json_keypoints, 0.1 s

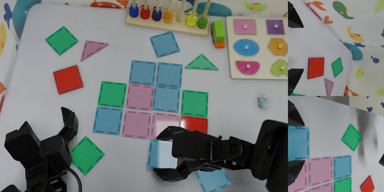R 265 13 36, 1 61 -79, 100 -1 0, 74. L 320 305 85, 71 40 -57, 49 -87 0, 87. Camera 159 41 752, 34 4 -94, 10 -99 0
{"right": {"points": [264.4, -60.9, 130.4, 218.3, 13.3, 35.6, 312.4, 12.1, 35.6]}, "left": {"points": [234.8, 257.3, 154.1, 346.7, 258.7, 85.3, 294.1, 352.3, 85.3]}}

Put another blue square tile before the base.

{"right": {"points": [263.8, -60.6, 132.1, 223.4, 14.0, 37.6, 306.8, 12.8, 37.8]}, "left": {"points": [234.8, 257.3, 154.4, 347.0, 258.2, 85.5, 293.9, 352.7, 85.4]}}
